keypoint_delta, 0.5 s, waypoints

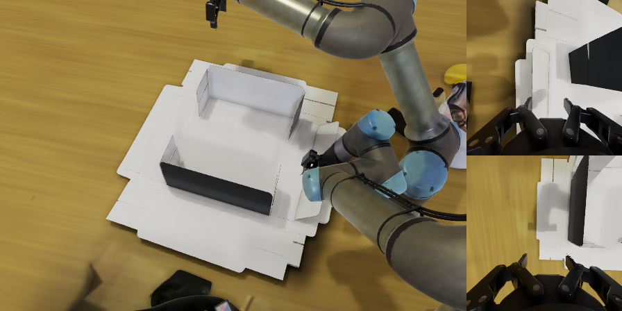R -47 818 1046, 0 100 0, -30 0 -95, 87. L 249 988 545, -29 95 9, -91 -30 29, 74. Camera 1070, 0 85 53, 100 0 0

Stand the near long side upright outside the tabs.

R500500500501500504499500496 L502499499565522480435478521
